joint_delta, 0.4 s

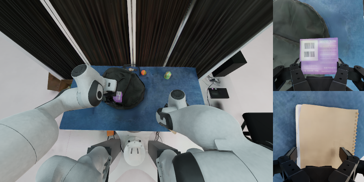R joints 72 13 -69 -162 -3 158 -4, 328 -294 32, -14 -25 -96, -55 -79 28, 85. L joints -16 -14 8 -153 -20 139 53, 400 151 180, -1 -26 -97, -100 3 0, 58. Camera 187 1 848, 36 0 -93, 4 -100 1

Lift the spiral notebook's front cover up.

R527473468487483492514500 L500500500500500500500460
